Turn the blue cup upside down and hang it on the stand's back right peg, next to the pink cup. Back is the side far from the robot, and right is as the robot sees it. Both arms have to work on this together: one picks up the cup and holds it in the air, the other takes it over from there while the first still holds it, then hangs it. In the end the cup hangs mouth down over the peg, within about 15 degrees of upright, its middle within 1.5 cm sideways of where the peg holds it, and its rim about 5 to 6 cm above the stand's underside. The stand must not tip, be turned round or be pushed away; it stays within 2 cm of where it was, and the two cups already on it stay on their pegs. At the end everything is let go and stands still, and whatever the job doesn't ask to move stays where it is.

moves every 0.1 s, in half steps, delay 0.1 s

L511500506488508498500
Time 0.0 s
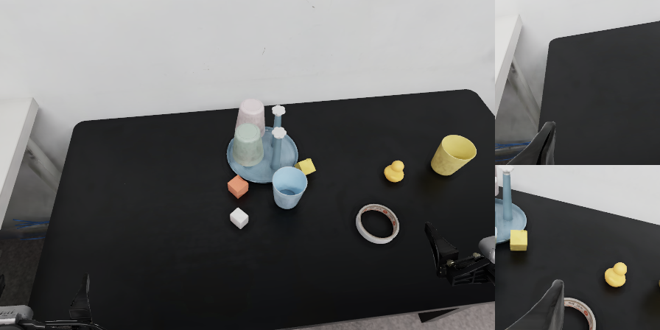C555 R580607303490535593595477519101 L431614281485536592598518509101

L524502514476514497500
L562496535458534496500
L593488556450550497500
L624484576456560498500
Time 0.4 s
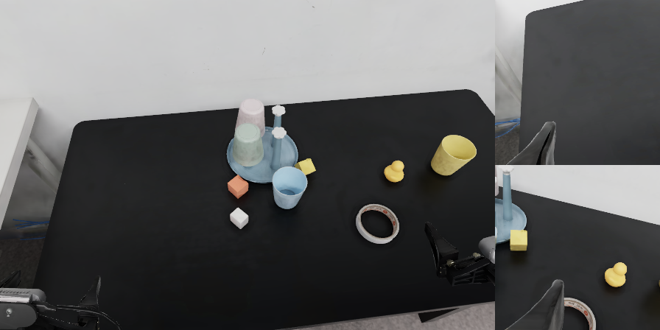C555 R580607303490535593595477519101 L436616283496554584598517494101

L641486587462560499500
L650492592474552498500
L652496595482544499500
L652500597490536497500
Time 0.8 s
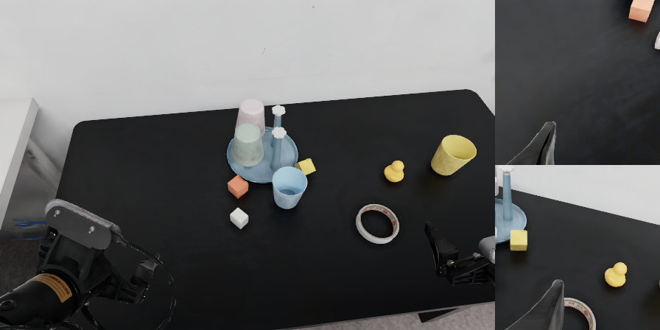C555 R580607303490535593595477519101 L458615296521573565590511458101

L652504597495530495500
L650512596499524492500
L650514596503520490500
L648524596506516487500
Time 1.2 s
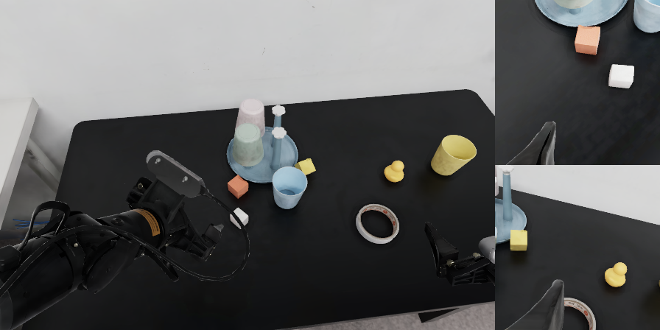C555 R580607303490535593595477519101 L481619311531577556581509442101

L648532596506512485500
L642546593508508483500
L636558592509506481500
L614566581509502481500
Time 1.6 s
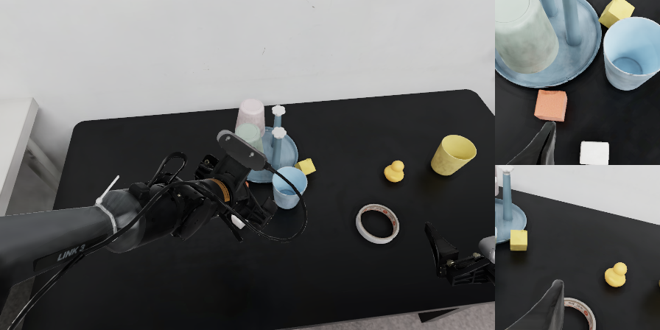C555 R580607303490535593595477519101 L504627327540574555577506436101

L593570568507498483500
L566558548504498486500
L546544533504496488500
L529518520503498490500
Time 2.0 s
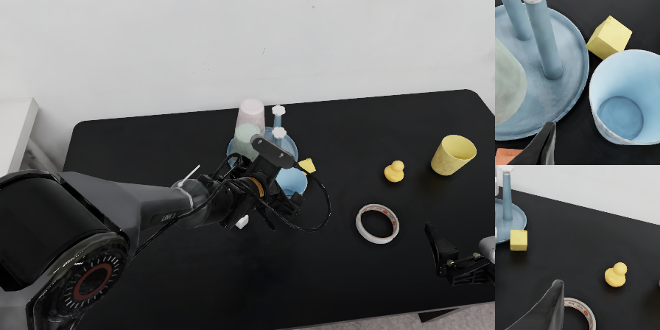C555 R580607303490535593595477519101 L516641337544571555577502437101

L521500511505498493500
L517492507503500494500
L516488504505500495500
L514490504503500494500
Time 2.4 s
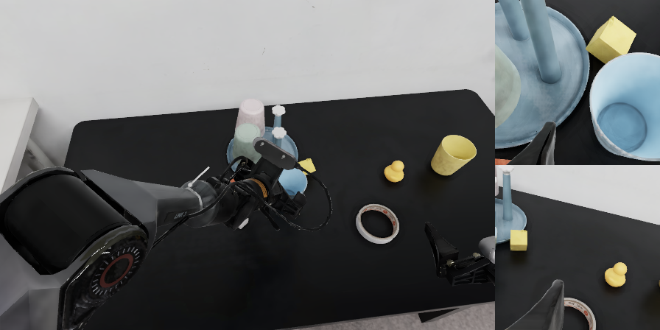C555 R580607303490535593595477519101 L518643339544570556578501438101

L514492502
L512494502
L508496501
L504498501
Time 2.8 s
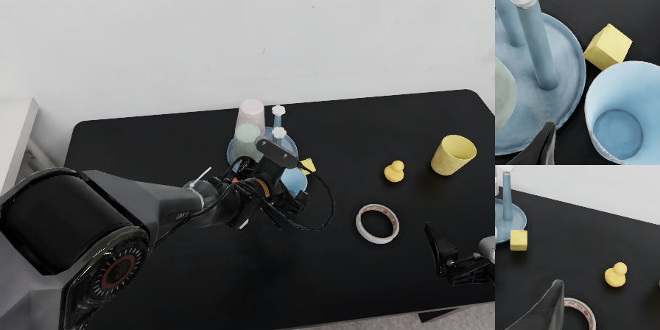C555 R580607303490535593595477519101 L519643339545569557578500438101

hold
hold
hold
L509514509
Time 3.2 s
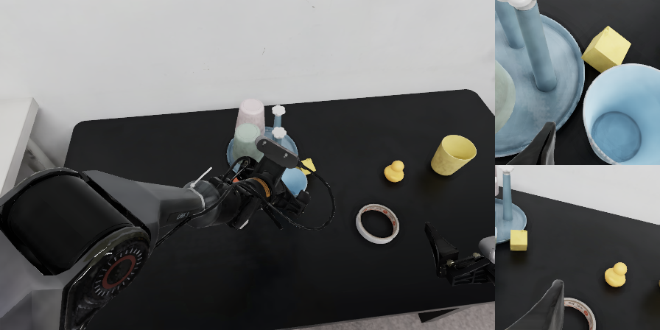C555 R580607303490535593595477519101 L519642339546568557578500438101

L518528519502502500500
L525544524
L525554526
L519546521
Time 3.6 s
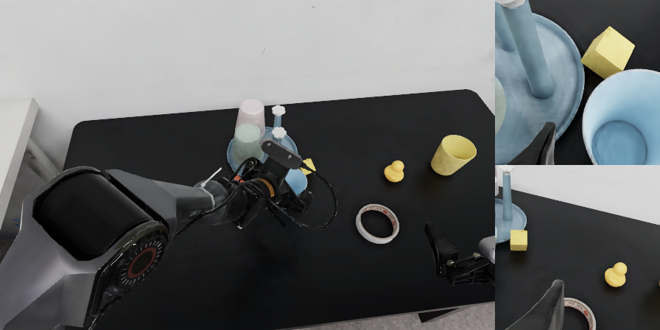C555 R580607303490535593595477519101 L522648342546568557578500438101

L512536516
L507518509500500502462
L503506505500500500462
L502502502500500502476
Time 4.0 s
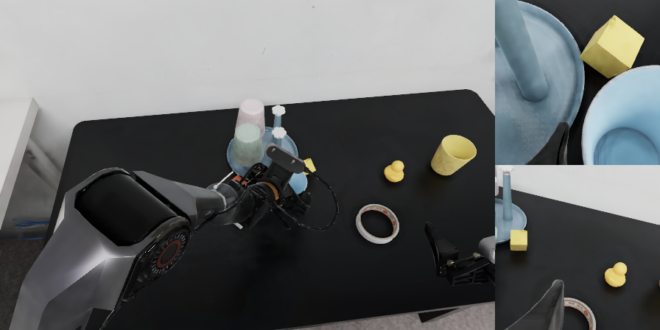C555 R580607303490535593595477519101 L525654344546568557578500437079

L498502500500500502492
L498502500500500502492
L498502500500500502492
hold
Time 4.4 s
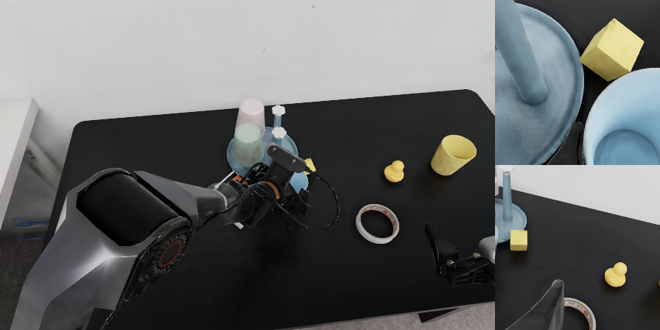C555 R580607303490535593595477519101 L525654345546568557578500437072

hold
R492496499489500506487 L498474500502500498490
R486490500480500515487 L498448500505500495490
R467478505462500527494 L496416501500482470490
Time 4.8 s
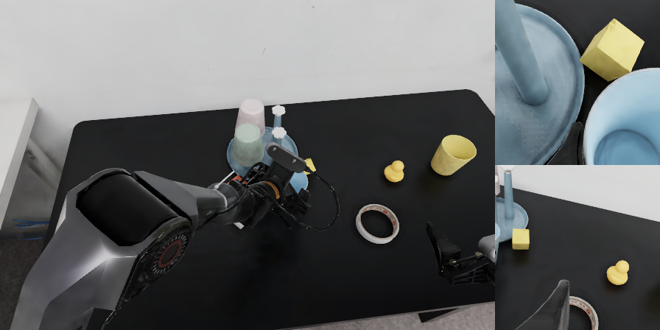C555 R579608303489538592596479520091 L525653345546568557578500437072

R454468512450500537500 L495390505496466445490
R436464521443498546500 L495384509490456426490
R427464530441498548500 L492386511488452417490
R415464542440496552500 L488392514484454413490
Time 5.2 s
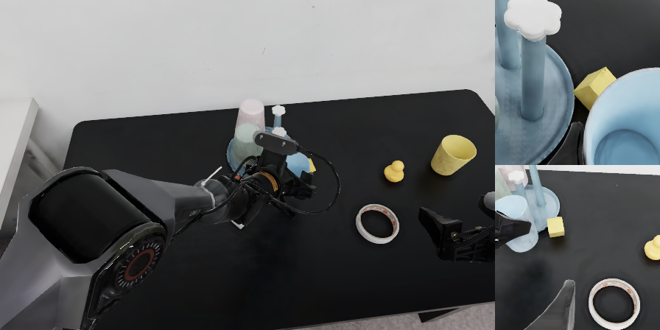C555 R572603305479558579597505522088 L525638345552556564585477452072

R409462554442494552500 L483396518482456413490
R405462567446494553500 L481404521483460411490
R406464575450496553500 L477408523483462411490
R411470584454496554500 L472416524481466408490
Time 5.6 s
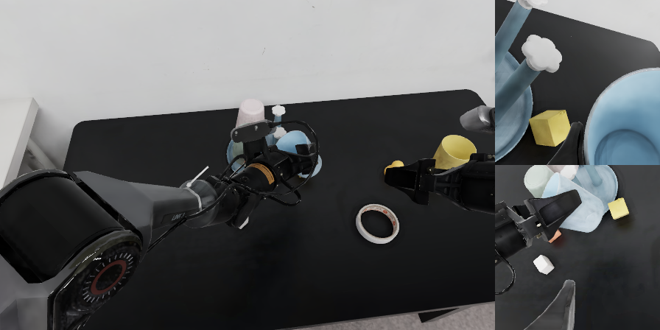C555 R557596315458571556590540516088 L525623347557538573573436476072

R414472591458496555500 L468420526481470406490
R419478598462496555500 L466426527479472404490
R423480602466498556500 L463432529479476404490
R432484607470498554500 L461438531481480406490
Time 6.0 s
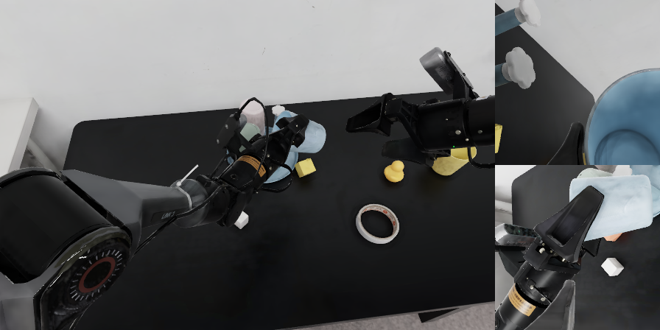C555 R544594331437568538574568501088 L522613351556519580535406497072

R438488610472498555500 L459446532481482406490
R449492602477500549500 L461462531482486415490
R459496591482500544500 L463474529485490423490
R472496569489500535500 L470480524490492440490
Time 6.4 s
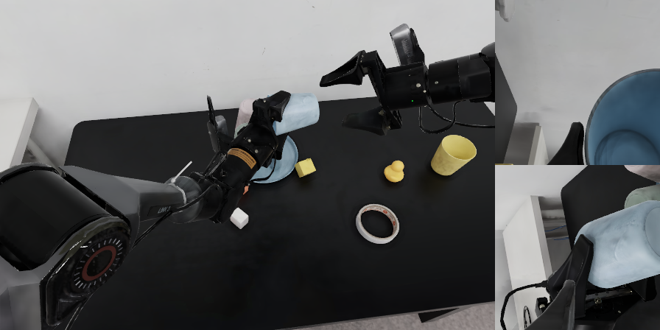C555 R535594350421553530552585487088 L517605356552502585487401510072

R481494550494500527500 L475480521494494455490
R490492525498498516500 L482482514498496471490
R495490509501498508500 L487486508502498484490
R496490501501496504500 L489488506503498492490
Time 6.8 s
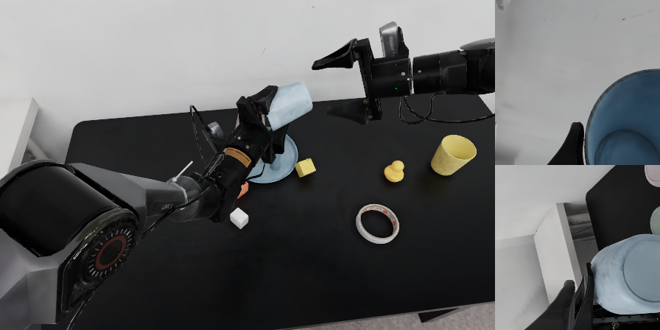C555 R532595358415544529540590481088 L514604359549495587465407515072

R496490499 L491488505
R498490500 L491490505
R498492498 L491490505
R498494498 L493490505
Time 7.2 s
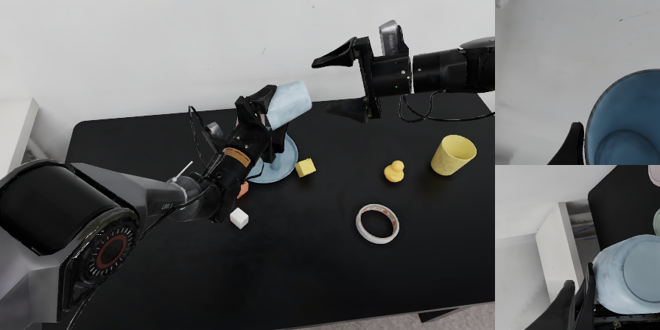C555 R532595358414544528540590482088 L514604359549494587464408514072

R498496500 L495494503
L498496502
hold
hold
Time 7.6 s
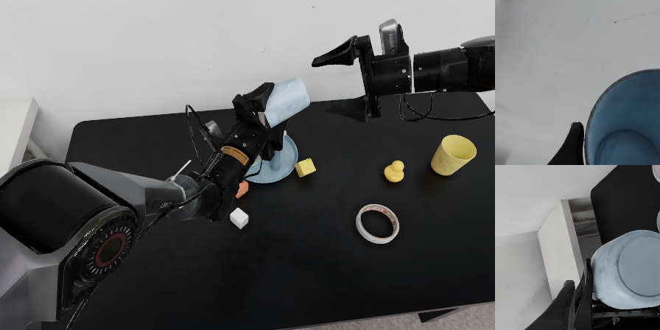C555 R531594358414543527539590482088 L513603359548493588462408513072

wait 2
R483508506
R468516510500498502500
R449526515
R441530520500498502500
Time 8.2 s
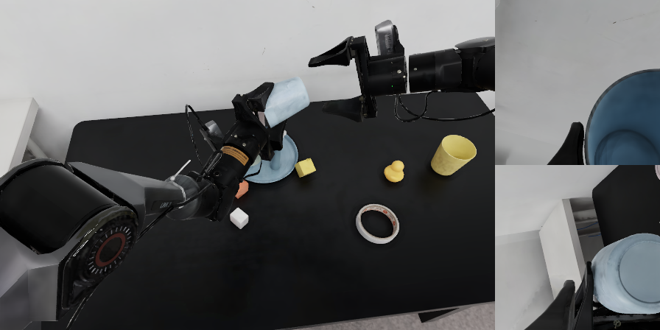C555 R529596359413542527538591482088 L513603360548493588462408513072

R449526519
R462518515
R478510509500502498461
R489506508500502498461
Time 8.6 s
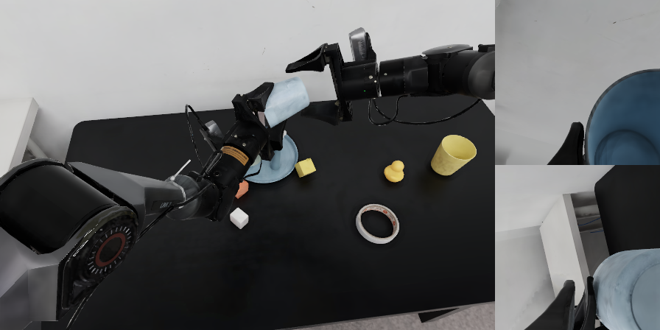C555 R521599361412541525537591483081 L513603360548493588462408513072

R495504505500502498476
R497500504500502498491 L502504498
R498500502500502498491 L502502498
R498500502500502498491
hold
R501500504
R501500504
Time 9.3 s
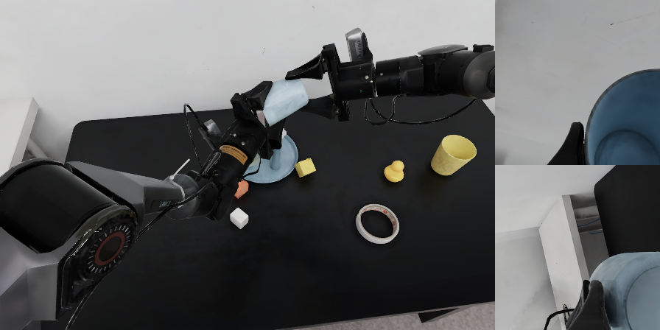C555 R520600361412541525538591482060 L512603360547492588462408512072

hold
L502502498
L502502498
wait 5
L502500498500502502523
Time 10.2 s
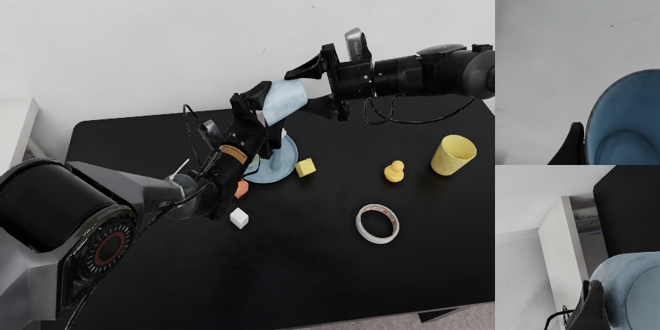C555 R520600362413542525538591482060 L512603360547492588462409513072

L503502496500502502523
L495502491498500502515
R499498494 L486504484496500501500
R499498494 L457506460492496513500
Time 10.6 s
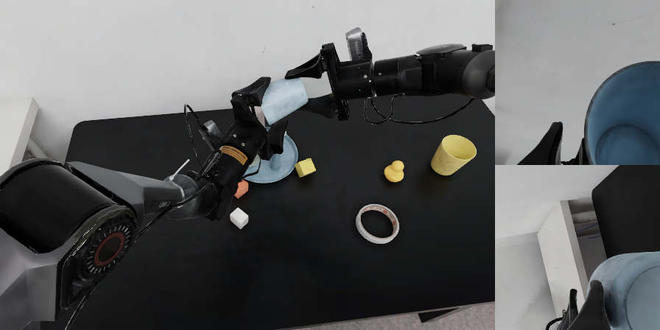C555 R520600362413542526538590481060 L512603359548493588463408513093

R499498494 L432508440491494523500
R500500498508490489490 L404496426494490540500
R502502500515484478490 L386486421501488551500
R503504507526474457490 L386474435507488551500
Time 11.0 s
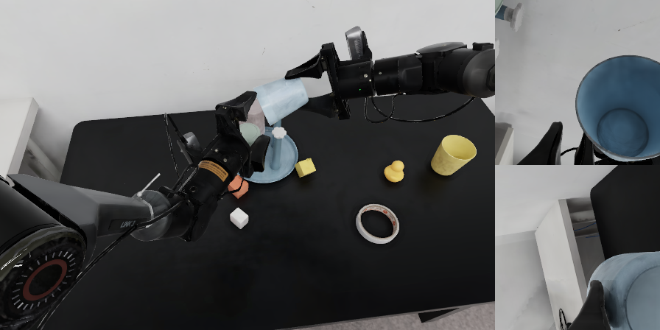C555 R520600362414544526542590485060 L503603348546504589477404516093

R506510511535468442490 L395468446510488546500
R508518515540464433490 L420472464510490532500
R514528518541464429490 L441478475507492523500
R515534522541466429490 L465488489502494512500
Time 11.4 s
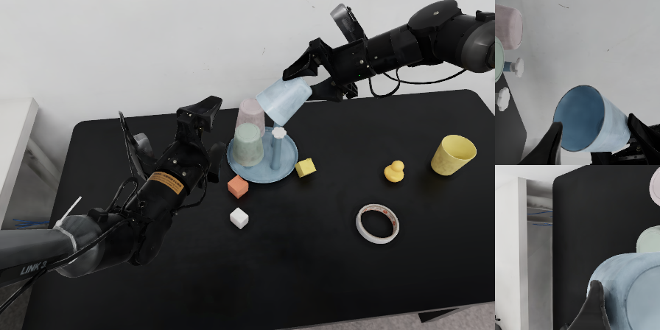C555 R521599364426564521567573514060 L488597339540508591499400510093

R517536523541466427490 L479496495501496506500
R515536522543466427490 L486502500
R517536525543464427490 L488504500
R514534526540468435490 L488502502
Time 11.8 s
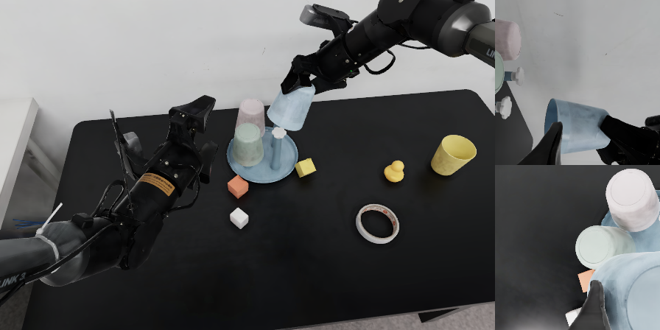C555 R523604366451584524582535545060 L485595338539509591503400508093

R514532528539472443490 L490502501
R508526525530480458490 L492502501
R507520523525486469490 L496500501
R504516517514492484490
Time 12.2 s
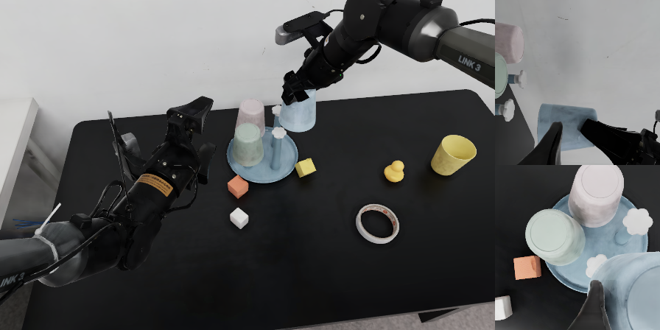C555 R524607368472590534578501562060 L484596338539510592503400509093

R502514512507498491490
R501512508
R499512506
R499512506
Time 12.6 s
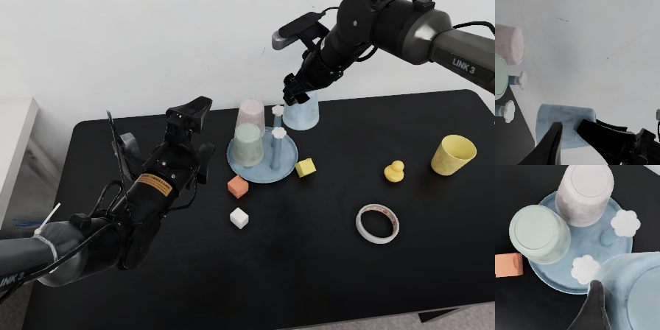C555 R525608369477590537576494564060 L484596338538510592503400509093

R499510506
R499510506
R500508502
R500504500
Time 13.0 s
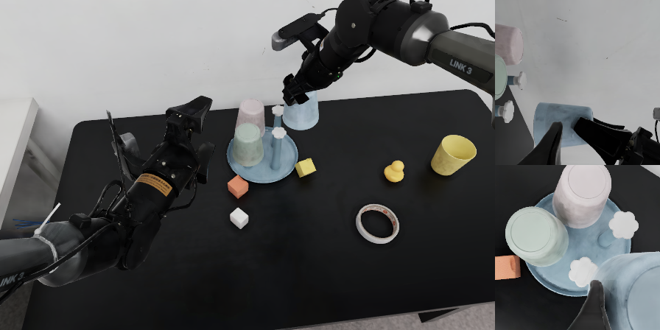C555 R525609370477590537577493564060 L484596338538509592503400509093

hold
hold
hold
R489504519
R478508539500502502490
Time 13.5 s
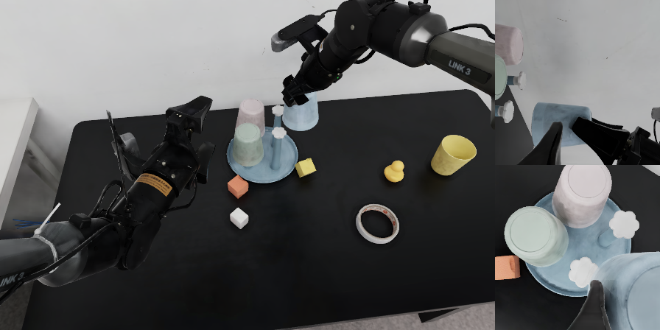C555 R525609370477590537577493563060 L484596338538509592503400509093

R467516560502504502490
R462524565500508502490
R468544556500508502490
R475560545500508502490
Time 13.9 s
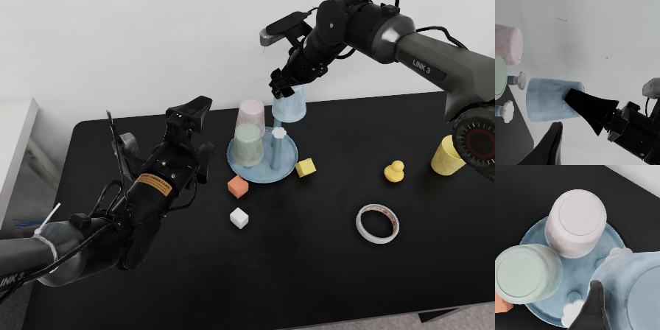C555 R519614380477589539579494561060 L484596338538509592503400509093

R486576526
R491580519
R496572512
R499564506
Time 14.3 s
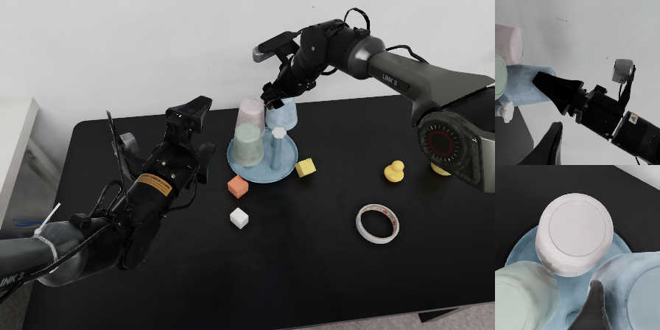C555 R517627384478589539580494559060 L484596338538509592503400509093

R499548504
R499536504
R499522504
R500514502
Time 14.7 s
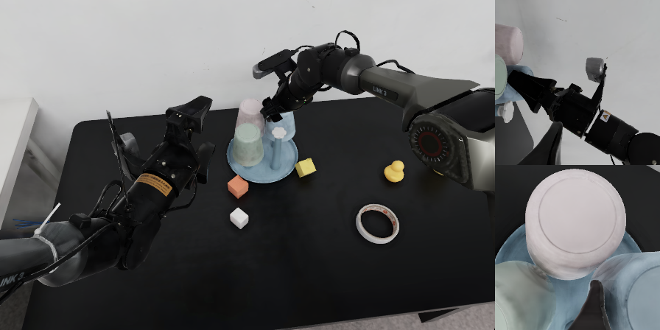C555 R517636384478589539581494559059 L484596338538509592503400509093

R500506500
hold
hold
hold
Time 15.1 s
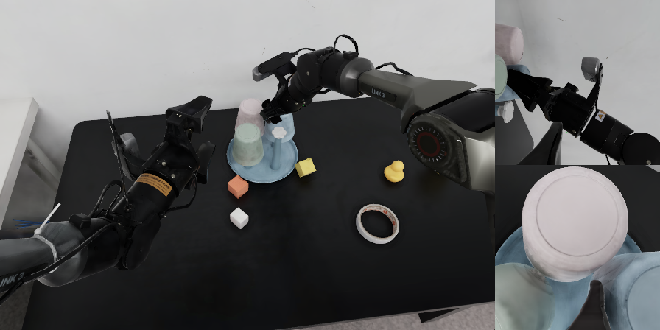C555 R517637384477589540581494559059 L484596338538509592503400509093

hold
R500502498498498500515
R500500498498498500515
R500498498498498500510
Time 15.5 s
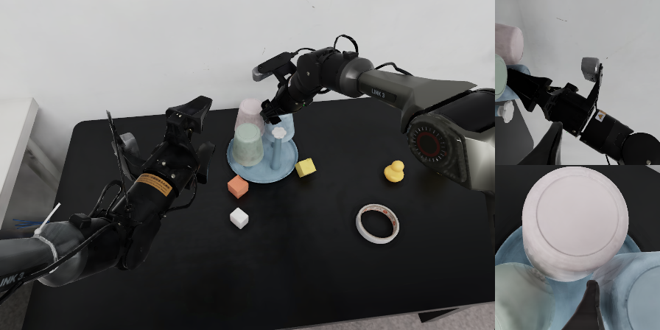C555 R517637384477589540580494559068 L484596338538509592503400509093

R498496498
R500476498
R500458498502500500500
R505422491506500503500
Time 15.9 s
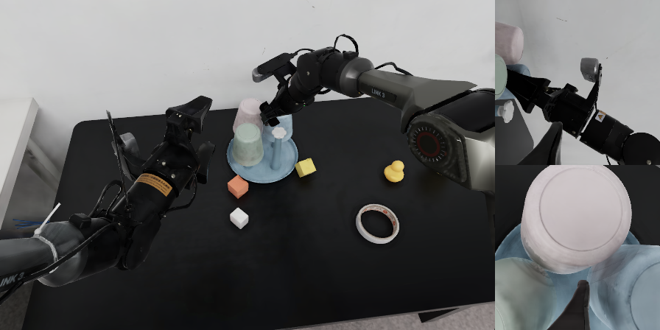C555 R517637383478589539580494560073 L484596338538509592503400509093

R508392483509502505500
R514400476509502505500
R516424470505502505500
R513460478
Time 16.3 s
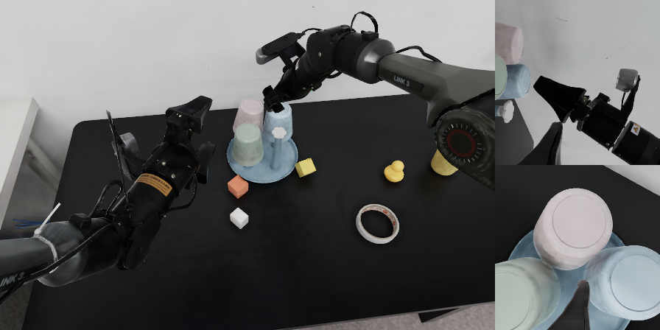C555 R519623381476587543580493560073 L484596338538509592503400509093

R508482489
R503492496
R502492500
R502492500
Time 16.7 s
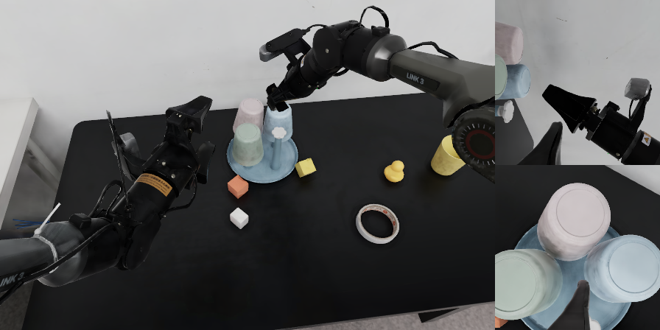C555 R520620379475587543580493560073 L484596338538509592503400509093

R502490500
R502490500
R502494500
hold
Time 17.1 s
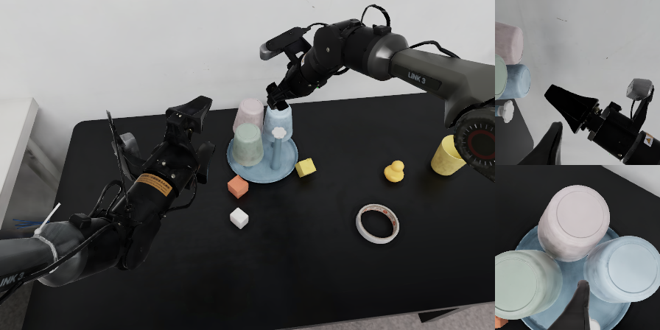C555 R520619379475587543580493560073 L484596338538509592503400509093

hold
hold
hold
hold
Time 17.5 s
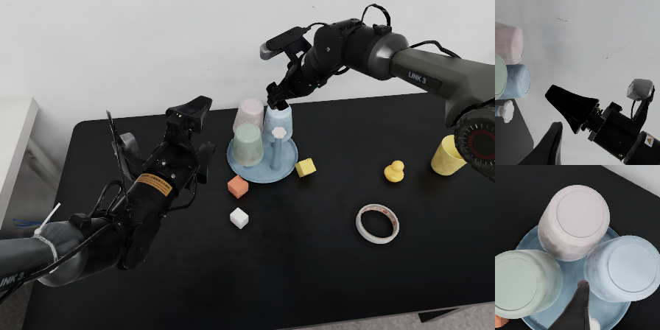C555 R520619379475587543580493559073 L484596338538509592503400509093

hold
hold
hold
hold
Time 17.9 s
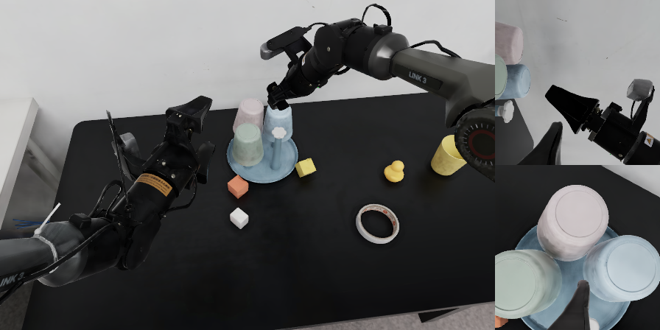C555 R520619379475587543580493559073 L484596338538509592503400509093

hold
hold
hold
hold
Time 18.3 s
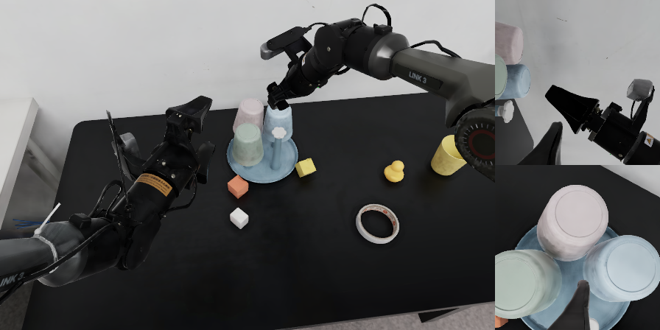C555 R520619379475587543580493559073 L484596338538509592503400509093

done
